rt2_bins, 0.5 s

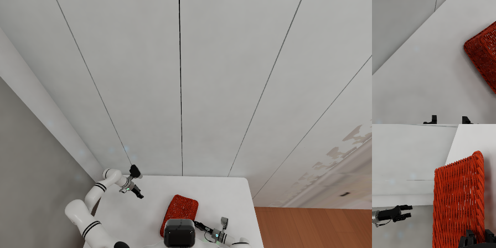R 226 -77 51, 45 87 -18, -7 -17 -98, 21. L 370 279 184, 5 -22 -98, -82 -57 9, 45. Camera -59 -17 1320, 69 -1 -73, -1 -100 1

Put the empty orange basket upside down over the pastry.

0 127 127 121 123 130 127 105 128 128 128 128 128 128 70
